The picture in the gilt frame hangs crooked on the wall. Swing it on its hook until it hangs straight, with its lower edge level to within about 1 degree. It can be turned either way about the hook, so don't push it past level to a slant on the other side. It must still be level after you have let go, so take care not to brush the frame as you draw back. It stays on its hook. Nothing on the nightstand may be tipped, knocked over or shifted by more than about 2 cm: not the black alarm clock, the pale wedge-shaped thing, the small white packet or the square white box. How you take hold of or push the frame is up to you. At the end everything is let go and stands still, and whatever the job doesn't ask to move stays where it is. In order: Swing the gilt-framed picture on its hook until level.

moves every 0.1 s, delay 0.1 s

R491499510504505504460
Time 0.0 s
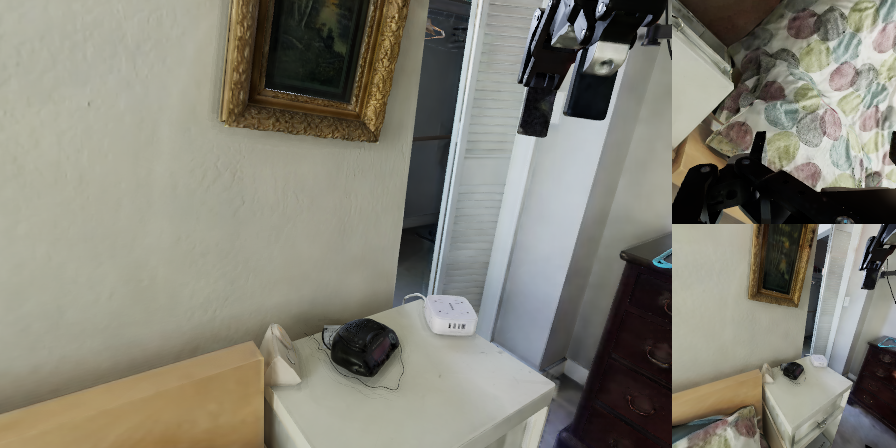C520 R536511321486597479484477404089e661425311

R483497521509510508460
R476496530513515512460
R475497534515517513460
R476497535516518514460
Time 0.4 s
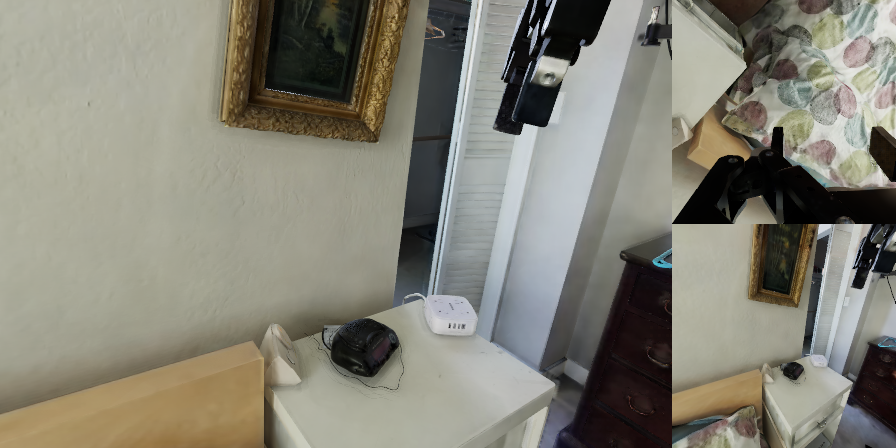C520 R529509328475596490476484404057e661425311

R477497536516518514460
R478496536516518514460
R478496536516518514462
R476496536516518514472
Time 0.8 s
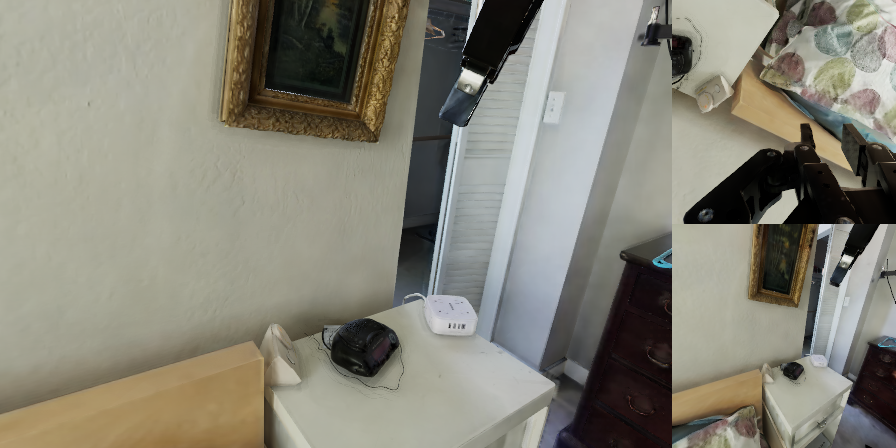C520 R521507338461592511461495408018e660425309

R475496536516518515482
R474497535515518515491
R473497535514518515500
R473497535514518515500
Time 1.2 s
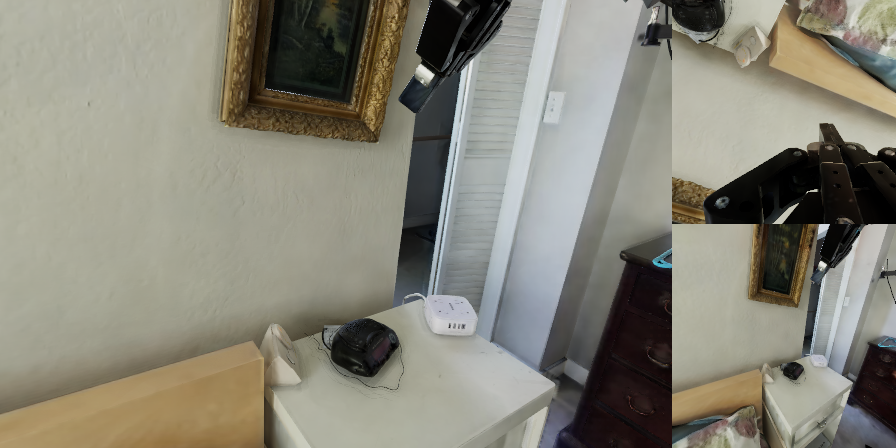C520 R514506347454583532447502416000e657425308

R471495535514517515500
R468493535514517516500
R465491535513517516500
R465491536513517516500
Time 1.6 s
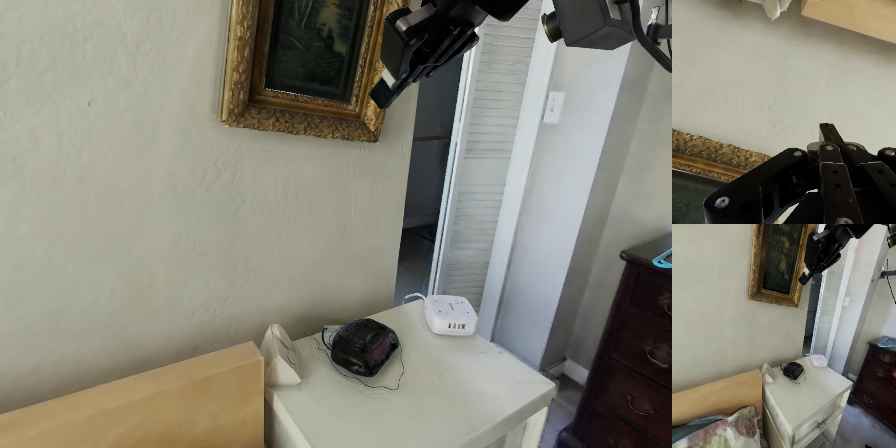C520 R507505358450567555431507428000e649425310

R464490537513518516500
R471491527509513512500
R473492524508512511500
R476492524508511510500
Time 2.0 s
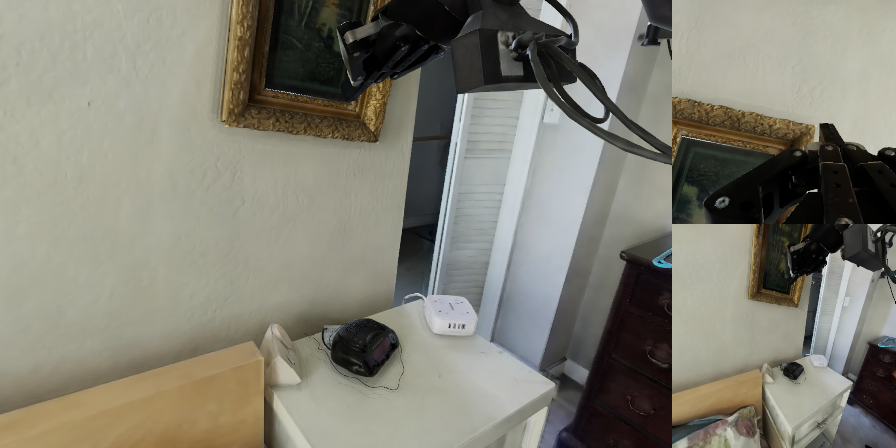C520 R500504367452554569420505440000e640427316

R477491524509511510500
R481494516507508507500
R483496513506507507500
R485495511505506506500
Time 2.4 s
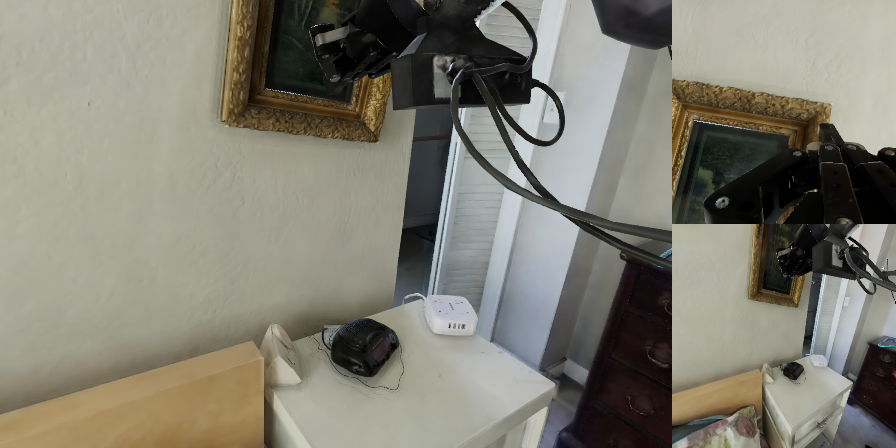C520 R496503373455545577415503448000e635429321

R486495510505505506500
R487495510505505505500
R488495509505505505500
R488496509505505504500
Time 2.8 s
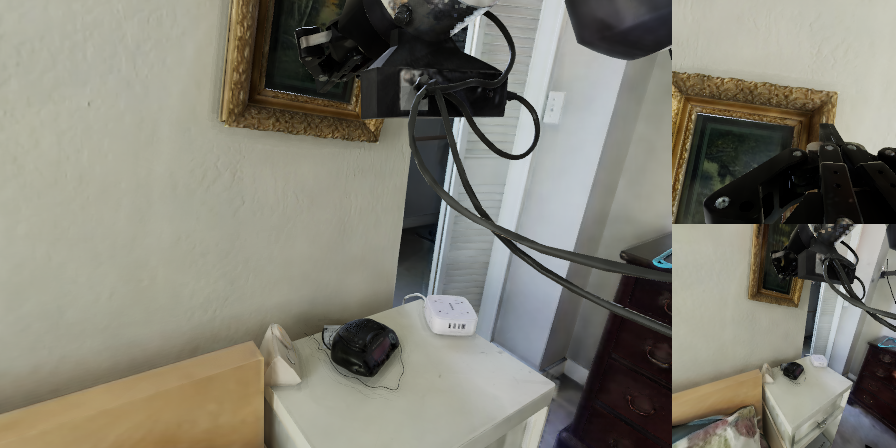C520 R494502376457540581412502452000e631430323

R488496508505504504500
R489496507504504504500
R492497505503502503500
R494497504502502502500
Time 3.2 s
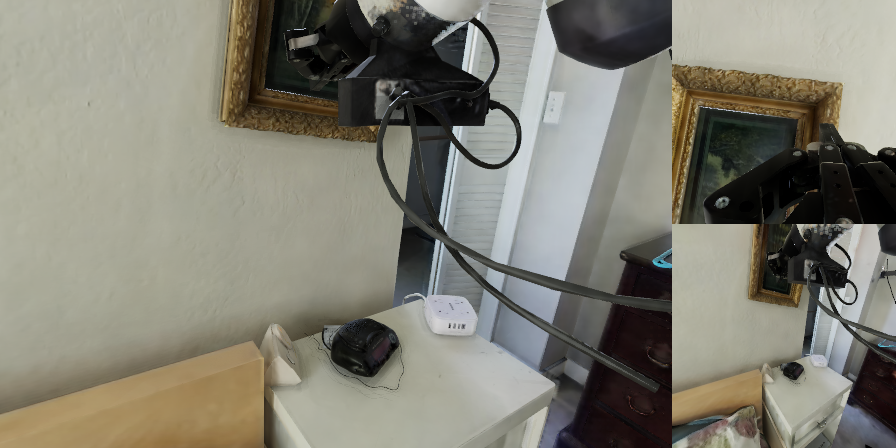C520 R492502377459536584410501455000e628431325

R495497503
R496496502
R496496501
R497498501
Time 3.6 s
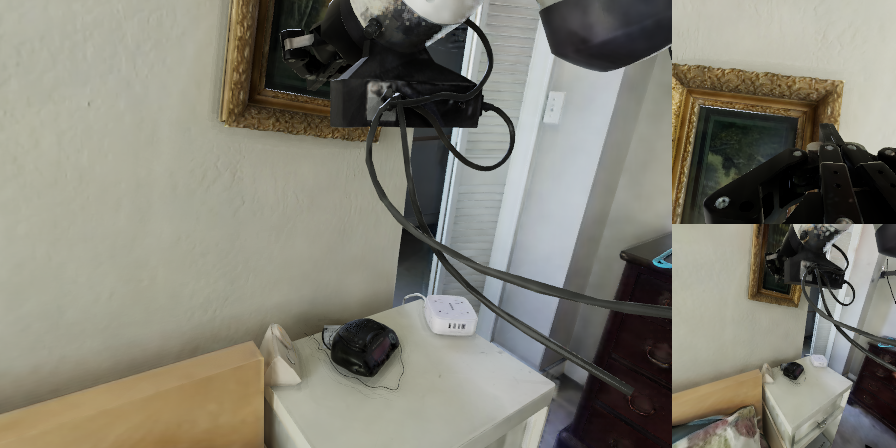C520 R491501378459535584410500456000e627432325

R498499501
hold
hold
hold
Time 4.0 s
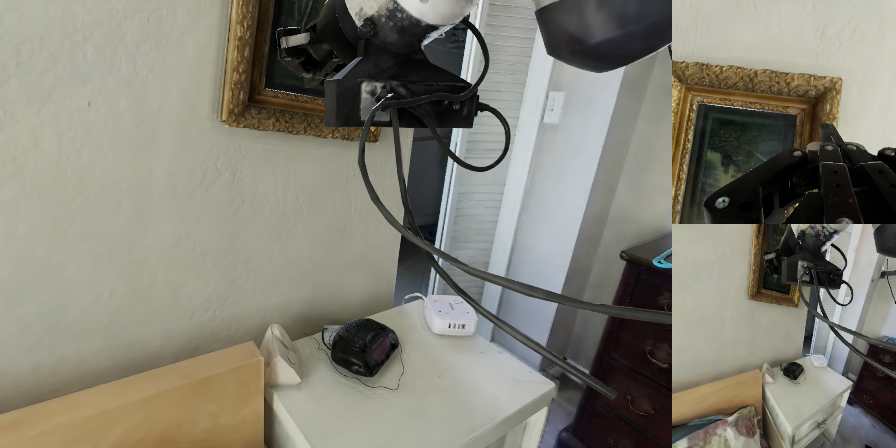C520 R490501378459534585410500457000e626432326

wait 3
R488502508
R476504517
R467506523
R460510527
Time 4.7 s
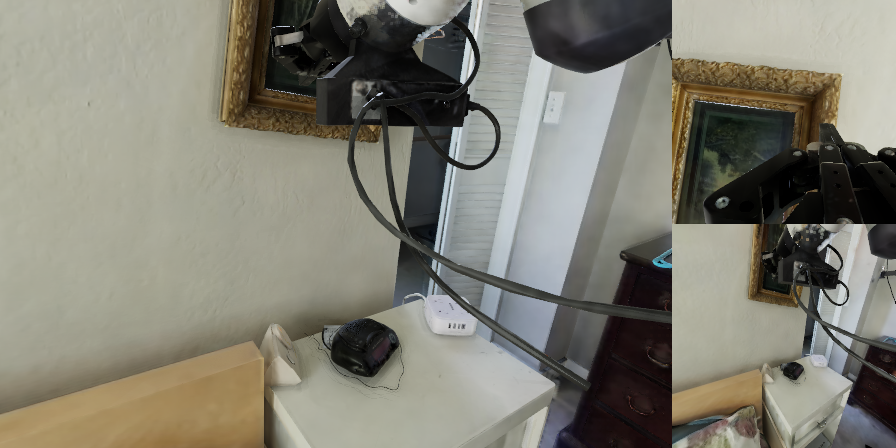C520 R487500381459533585410499457000e623434328

R455512528
R459510524
R458510524
R457508525
